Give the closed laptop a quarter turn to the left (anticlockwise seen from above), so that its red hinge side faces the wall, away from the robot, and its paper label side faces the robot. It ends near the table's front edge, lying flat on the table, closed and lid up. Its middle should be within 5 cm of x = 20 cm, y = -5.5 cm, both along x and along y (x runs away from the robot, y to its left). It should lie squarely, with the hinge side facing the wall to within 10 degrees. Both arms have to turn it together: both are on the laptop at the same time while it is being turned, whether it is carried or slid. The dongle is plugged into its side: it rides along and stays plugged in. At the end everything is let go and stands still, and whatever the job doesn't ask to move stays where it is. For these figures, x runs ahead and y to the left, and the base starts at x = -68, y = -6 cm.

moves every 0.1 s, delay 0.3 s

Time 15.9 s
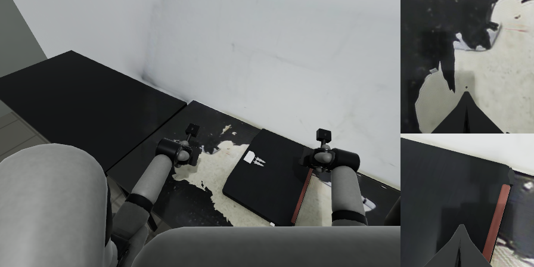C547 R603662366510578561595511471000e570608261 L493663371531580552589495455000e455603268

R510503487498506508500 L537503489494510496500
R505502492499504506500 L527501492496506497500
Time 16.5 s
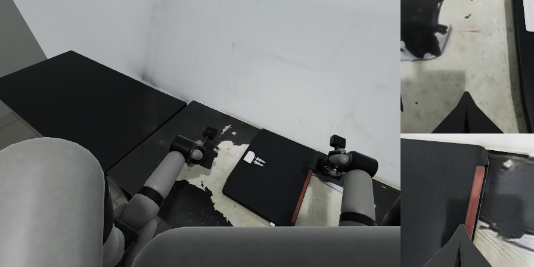C547 R608663360506581558590521461000e569608261 L509664366542581540581485444000e458601273

R500500498500502504500 L515500496498503498500
R501500499500502503500 L512501495498503499500
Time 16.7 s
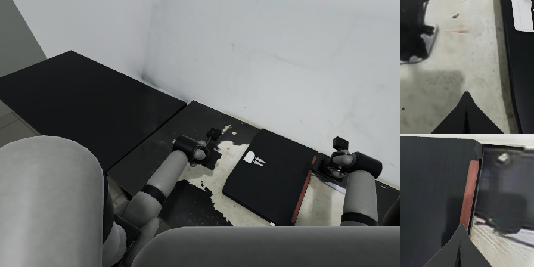C547 R610664358505582557588523459000e569608261 L513664365545582536579482441000e459601274

R501500499500501503500 L511501495498503499500
R499500499500501503500 L511500496498503499500
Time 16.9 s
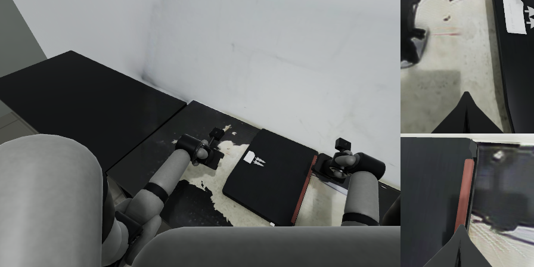C547 R610664357504583556587524457000e569608261 L516664364547581534577481440000e460600275

R501499499500501503500 L511501497499503499500
R502499499500502503500 L511501496499503499500
